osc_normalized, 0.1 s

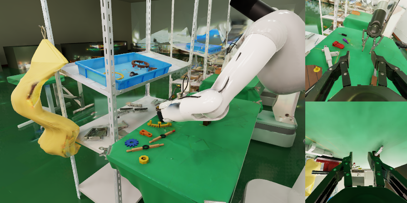R 263 -249 62, 16 67 -72, -98 20 -3, 36. L 315 -61 168, 4 -98 -17, -97 -8 22, 50. Camera 2 988 551, 47 -81 -35, -86 -51 0

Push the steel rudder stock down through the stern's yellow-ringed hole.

[-0.038, 0.023, 0.002, 0.011, 0.010, -0.004, 0.28, 0.021, -0.001, 0.029, -0.024, 0.013, 0.019, -0.08]
